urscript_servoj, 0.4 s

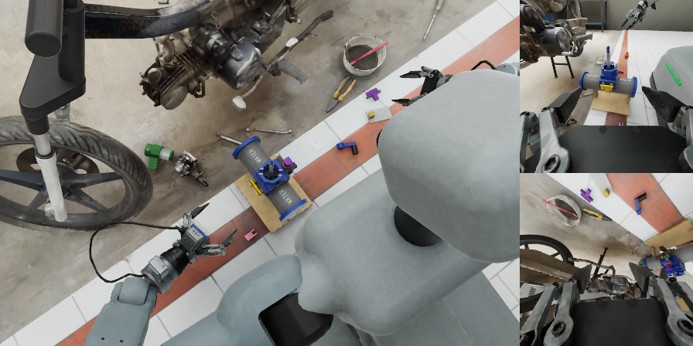R joints 13 -29 -92 125 -139 2 11, 276 -366 328, 61 31 -73, -60 78 -16, 71. L joints 53 -4 43 -96 -48 -47 35, 237 225 297, 24 -91 -33, -96 -27 3, 101. Camera 48 229 1376, 21 -13 -97, -53 -84 0
servoj([0.2219, -0.5033, -1.6107, 2.1809, -2.4208, 0.0387, 0.1965]) # right
rq_move(78) # right
servoj([0.9188, -0.0735, 0.7446, -1.6743, -0.8353, -0.8129, 0.6124]) # left
rq_move(2) # left

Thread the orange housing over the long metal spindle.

servoj([0.1682, -0.3768, -1.8016, 1.9017, -2.2856, -0.2216, 0.0693]) # right
rq_move(75) # right
rq_move(0) # left
